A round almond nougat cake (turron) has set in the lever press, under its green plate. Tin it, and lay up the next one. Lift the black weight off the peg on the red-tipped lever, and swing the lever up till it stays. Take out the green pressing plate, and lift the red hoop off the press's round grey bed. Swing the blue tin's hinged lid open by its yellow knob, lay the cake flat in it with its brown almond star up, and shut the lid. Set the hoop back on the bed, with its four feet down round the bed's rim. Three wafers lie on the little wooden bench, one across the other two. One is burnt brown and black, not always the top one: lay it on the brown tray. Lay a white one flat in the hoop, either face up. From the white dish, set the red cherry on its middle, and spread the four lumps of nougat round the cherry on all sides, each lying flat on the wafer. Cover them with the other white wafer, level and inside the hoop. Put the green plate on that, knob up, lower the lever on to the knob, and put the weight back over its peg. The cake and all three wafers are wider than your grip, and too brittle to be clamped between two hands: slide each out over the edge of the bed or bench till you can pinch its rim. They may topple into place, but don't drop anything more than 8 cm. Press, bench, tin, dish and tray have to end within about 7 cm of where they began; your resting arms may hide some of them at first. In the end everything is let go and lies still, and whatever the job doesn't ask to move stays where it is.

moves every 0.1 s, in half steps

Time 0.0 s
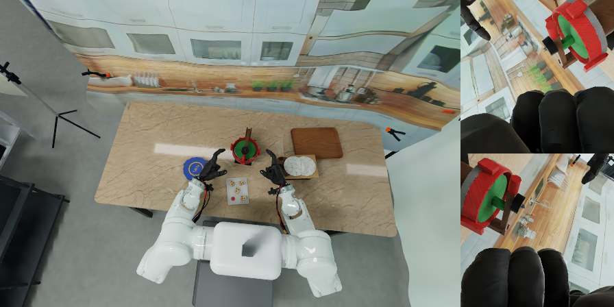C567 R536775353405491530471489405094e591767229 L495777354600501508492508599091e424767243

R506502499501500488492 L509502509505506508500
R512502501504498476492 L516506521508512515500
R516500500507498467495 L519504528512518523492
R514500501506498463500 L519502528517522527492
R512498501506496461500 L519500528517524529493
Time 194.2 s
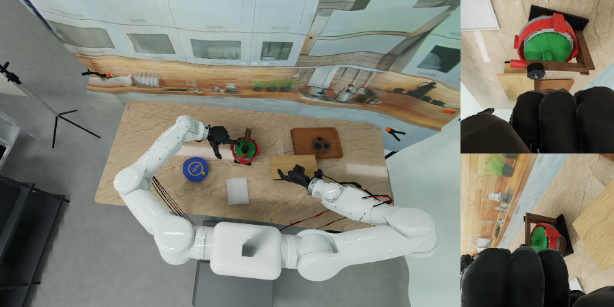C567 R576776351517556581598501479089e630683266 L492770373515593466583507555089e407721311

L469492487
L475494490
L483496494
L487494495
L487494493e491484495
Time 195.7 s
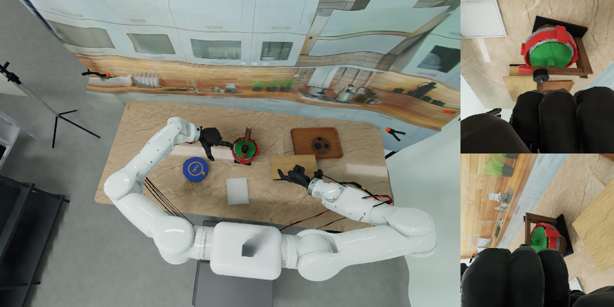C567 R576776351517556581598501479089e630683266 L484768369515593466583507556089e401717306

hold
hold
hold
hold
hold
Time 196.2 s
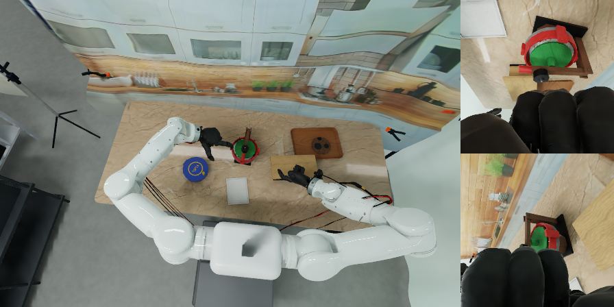C567 R576776351517556581598501479089e630683266 L484768369515593466583507555089e401717306

hold
hold
hold
hold
hold
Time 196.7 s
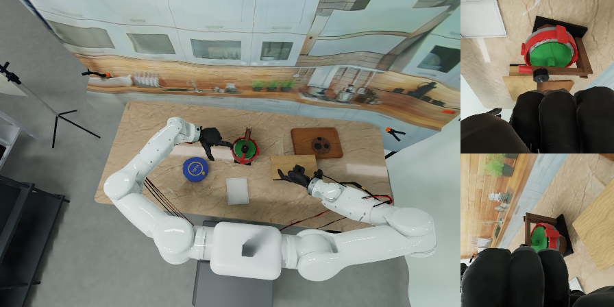C567 R576776351517556581598501479089e630683266 L484768369515593466583507555089e401717306

done
